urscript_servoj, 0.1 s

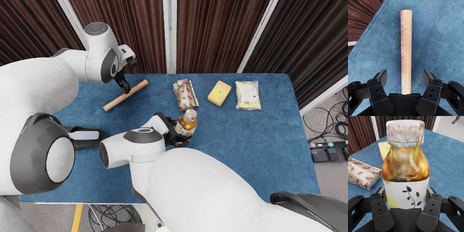R joints 46 17 -1 -129 -60 116 93, 460 -23 146, 47 -64 -61, -78 -62 5, 58. L joints 6 36 -7 -100 6 135 0, 666 254 90, 0 0 -100, -75 -67 0, 62. Camera 199 -8 883, 39 3 -92, 6 -100 -1
servoj([0.7971, 0.3034, -0.0090, -2.2446, -1.0539, 2.0298, 1.6224]) # right
rq_move(81) # right
servoj([0.1127, 0.6237, -0.1202, -1.7464, 0.1010, 2.3644, 0.0016]) # left
rq_move(69) # left

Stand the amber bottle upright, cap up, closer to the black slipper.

servoj([0.9180, 0.5317, -0.0155, -2.0249, -1.1355, 1.7839, 1.7734]) # right
rq_move(200) # right
rq_move(68) # left
